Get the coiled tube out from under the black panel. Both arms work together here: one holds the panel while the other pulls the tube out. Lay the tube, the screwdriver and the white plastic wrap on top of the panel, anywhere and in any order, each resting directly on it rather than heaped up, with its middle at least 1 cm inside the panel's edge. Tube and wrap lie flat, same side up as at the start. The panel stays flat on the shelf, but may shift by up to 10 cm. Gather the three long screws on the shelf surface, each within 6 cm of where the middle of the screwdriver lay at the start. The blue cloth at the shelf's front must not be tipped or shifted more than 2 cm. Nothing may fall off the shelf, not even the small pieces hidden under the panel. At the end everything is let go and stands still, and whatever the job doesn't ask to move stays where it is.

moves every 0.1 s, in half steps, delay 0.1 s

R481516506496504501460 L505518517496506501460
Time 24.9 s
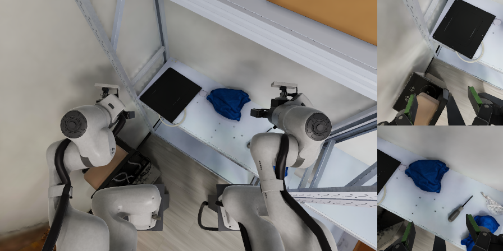C570 R586689338500586551600500500087e571648187 L433693336499589546600501500087e450647188

R461534511492508501460 L512536532493510503460
R431560523489512504460 L522562563489518504460
R418570531487516505460 L525572579487522505460
R409580533485518505469 L526582587485524505460
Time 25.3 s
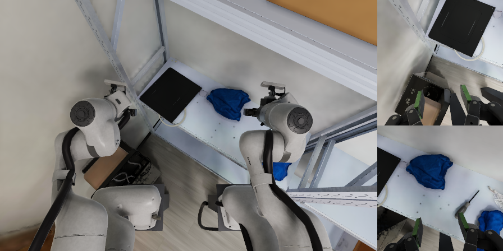C570 R576698340502589545600502493060e570643191 L436702344501591540600503491062e447639198

R407578534485520505478 L524584587483526505460
R407578534485518505488 L526582587483526505460
R407578534485518505500 L526582587485524505461
R405578534485520505500 L529582588485524505471
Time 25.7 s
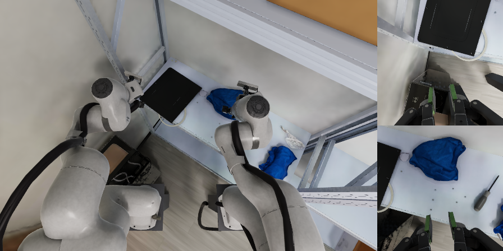C570 R557714346504594534598503479033e567632208 L442720361503596528596505472025e443624228

R407578534485520505500 L528584586485526505480
R407578534485518505500 L527584589483526505489
R407580536483518505500 L526586587483524505500
R409580535483518505500 L526588583483524505500
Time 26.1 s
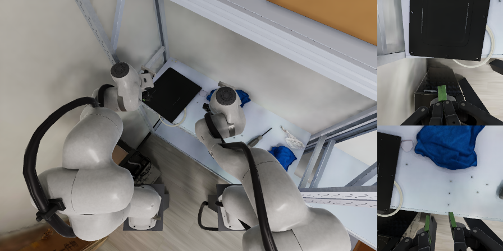C570 R537731352504598522594504466033e563623231 L447738378503599516589505454000e445622261

R409580535485518505500 L525588579483526505500
R413584535487518505500 L524592575486520503500
R414590532486518503500 L526596573490514502500
R421594533488514502500 L520590563492512501500
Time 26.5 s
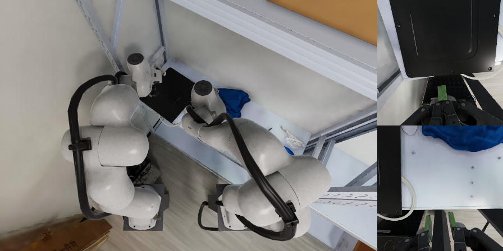C570 R519749358502600509588503453033e561623260 L453758393501600505580502440000e450631288

R423596533490510502500 L517584556494510501500
R432590527492510501500 L512560543494508501500
R439582524494508501500 L509544529496506501500
R457560520496506501500 L507518515
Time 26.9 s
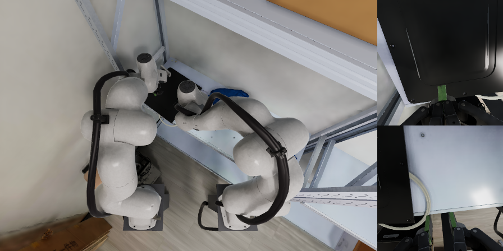C570 R503768363500600502584500446033e561632287 L456774403500600500576500435000e453643303

R468546516498506500500 L501504504
R485520509
R497506505
R504498501
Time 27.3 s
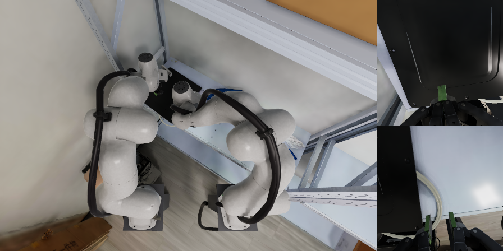C570 R498776365500600500583500444033e559638296 L456775404500600500575500434000e453645305

hold
hold
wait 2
R500520498 L478510514506500511500
R500538498 L455522529514500522500
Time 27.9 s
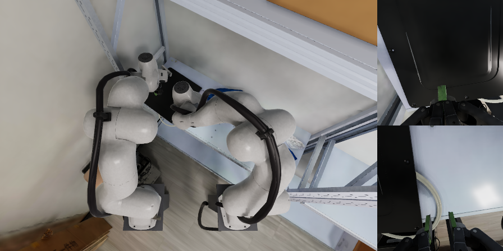C570 R498776365500600500583500444033e559638296 L455775404499600500575501434000e454645306

R498554498 L429538546523498536500
R496554503 L422546549528500542500
R496540503 L440542540520500529500
R496532503 L464540525508500511500
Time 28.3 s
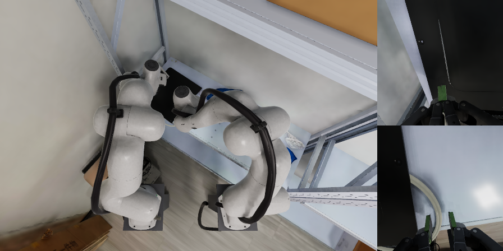C570 R498786364500600500583500444033e558642301 L442783413476596515572528436000e458650309

R498516502500500500466 L480524514
R499508504500500500466 L492514510
R498502502500500500470 L507510503
R498502500500500500480 L503508504
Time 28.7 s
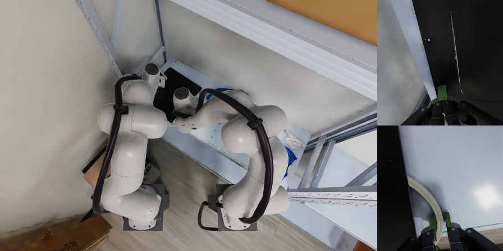C570 R498789365500600500583500444016e557644303 L438788415474595517571530436000e459654312

R500504500500500500488 L499508504
R500502500500500500488 L498510502
R500502500500500500488 L500508502
L500508502
L500508502
L500508502
L500508502
L500508502
L500508502
L500508502
L500508502
L500508502
L500508502
L500508502
L500508502
R511502492 L500508502
R521502482 L500508502
R531502472 L500508502
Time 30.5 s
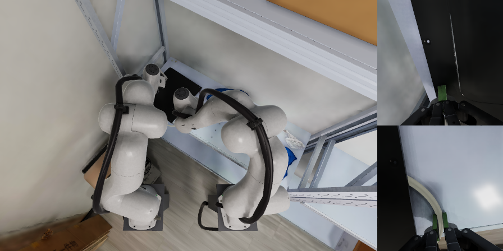C570 R498789365499600501583501444011e557644302 L439788415474595517571531436000e460654313

R540502466 L500508502
R540502466 L500508500
R539502468 L500508500
R540502466 L500508500
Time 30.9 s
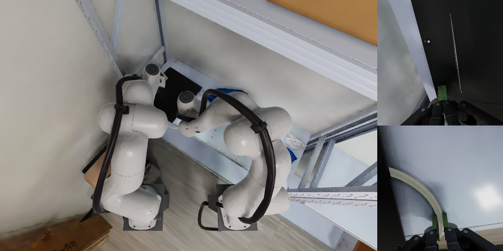C570 R502789361499600501583502444011e558641300 L439788415474595517571531436000e460655313

R539502466 L500508498
R544502461 L500508498
R553502456 L500508498
R565502445 L500508498
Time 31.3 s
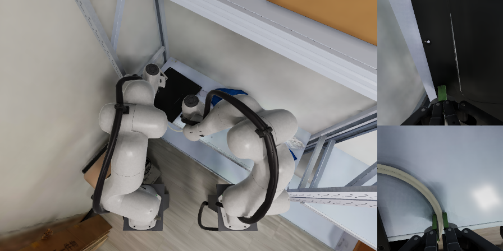C570 R510789355499600501583501444012e560638296 L439788415474595517571531437000e460655313

R568500441 L500506498
R570500438 L500506498
R568500439 L500506498
R558500449 L500506498
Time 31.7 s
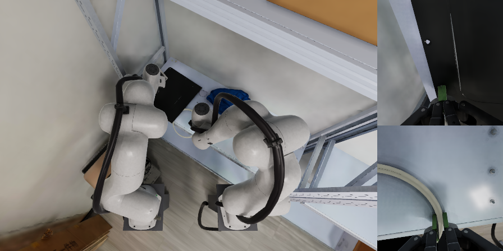C570 R522789344500600501583501444012e564633290 L439788415474595517571531437000e460655313

R551498456 L500506498
R528498476 L500506498
R512498490 L500506498
L500506498
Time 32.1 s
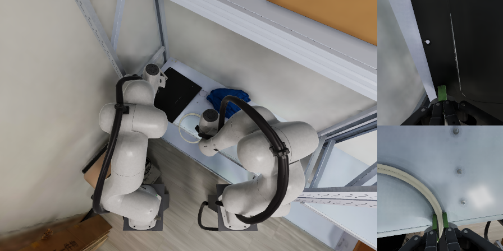C570 R530789337500600500583500444011e566630285 L439788415474595517571531437000e460655313

L500506498
L500506498
L500506498
L500506498
L500506498
L500506498
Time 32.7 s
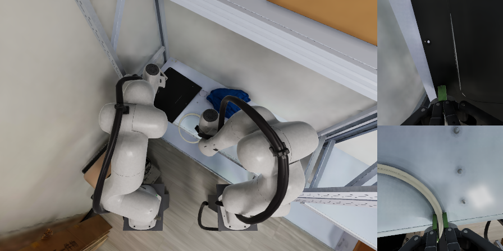C570 R530789337500600500583500444011e565630284 L439788415474595517571531437000e460654312

L500506498
L500506498
L500506498
L500506498
R500474502 L500480498
R498448502 L499454496
R481444542 L497410474502496498500
R460462579 L496382454503494495500
R444488614 L495376432505492495500
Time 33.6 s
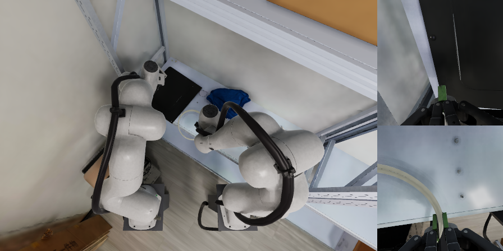C570 R528780342500600501583501444011e565627278 L438778413475595517573530438000e458648307

R447496620 L495384430505492495500
R444498616 L496392423509488492500
R444498616 L495392418510482488500
R447504620 L493398408512480486500
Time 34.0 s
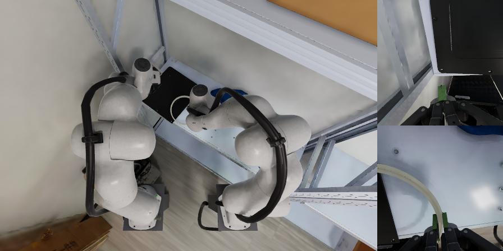C570 R516778366499600500583501444011e564635292 L438755399479596521579529446000e452631286

R449506621 L494402403513480483500
R447504620500500500490 L494408401513480483500
R447504618 L492410400513480483500
R449508617 L492408402514478485500
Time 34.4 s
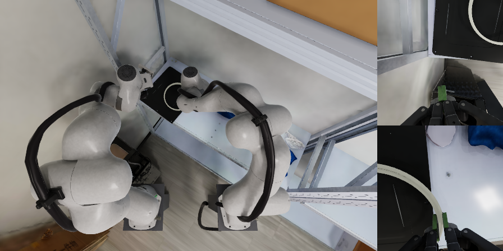C570 R505778390498600500583502444011e560648307 L436736381487595527590523462000e441622258

R446512616 L494408401514478485500
R455524598 L494410399514480485500
R468536579 L492412402514480485500
R484544546 L492412400514480485500
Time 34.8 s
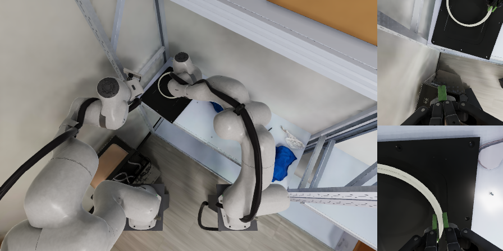C570 R495781410498600500583501444011e553664317 L435717362494593535597515479000e432626225

R493540526 L495412399514480485500
R499524506 L495418407512480486500
R501510504 L496428415510482486500
R501506504502500500519 L499448439506488491500
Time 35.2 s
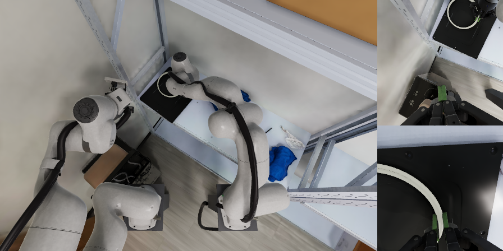C570 R493787415498600500583501444011e551673321 L433699343498590543600505495000e430642196

R501506504502500500519 L499460453507492493500
R502506502502500500518 L500484476504494497500
R502506502500500498510 L500496490
R502504502
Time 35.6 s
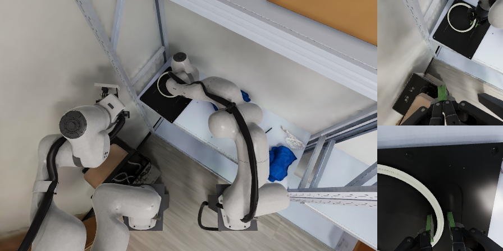C570 R493787415498600500583502444029e551673321 L433693336499589546600500500000e431651186

hold
L499496496
L499496496
L499498496
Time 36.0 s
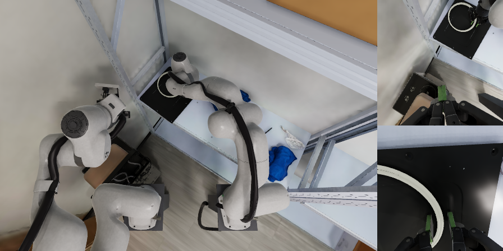C570 R493787415499600500583501444030e550673321 L433693336499589546600501501000e431651186

hold
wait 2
R506476497
R509450492
R531414472
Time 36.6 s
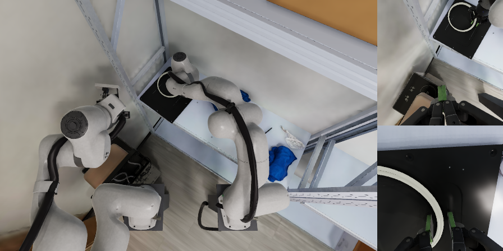C570 R494785415499600501583501444030e551671320 L433693336499589546600501501000e431651186

R550400452498502502500
R575414433498506502528
R586434425500506502528
R593466418500506502524
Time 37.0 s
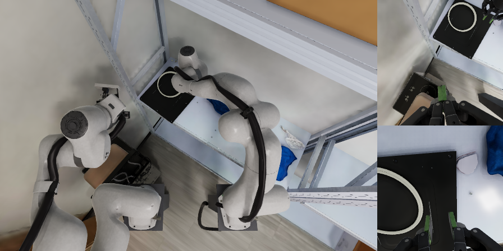C570 R506767407500600500581501441038e558653311 L433693336499589546600501501000e431651186

R596482415500508502515
R600496414500508502506
R596498415500508502500
R596498413500508500500
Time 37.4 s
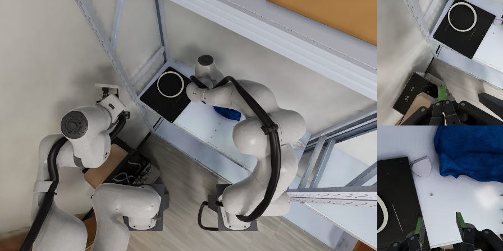C570 R526764391499600500577501436058e566637296 L433693336499589546600501501000e431651186

R600496414500508500500
R600496414500508502500
R600498414500508502500
R598498415500508500500
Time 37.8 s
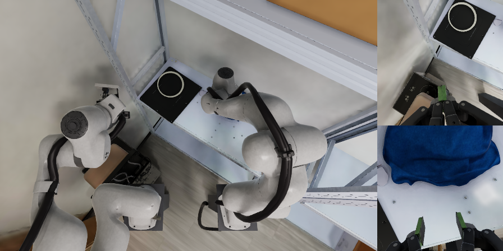C570 R548764374500600500573500432058e569628282 L433693336499589546600501501000e431651186

R596498417500508500500
R598498417500508500500
R601498418502508502500
R598500417502508500500
